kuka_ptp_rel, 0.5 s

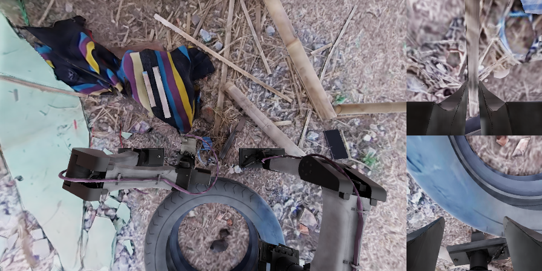R joints 168 88 89 -71 0 2, -297 -237 300, -33 7 -94, 24 97 -1, 73. L joints -101 88 47 -52 -19 -96, -23 72 119, 33 -2 -95, -10 -100 -2, 12. Camera 53 3 854, 7 -1 -100, 0 -100 1

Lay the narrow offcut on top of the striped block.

R: GRIP(72.6)
L: PTP_REL {A1 4.95, A2 -6.63, A3 8.32, A4 -14.55, A5 -1.93, A6 2.54}
L: GRIP(0.0)
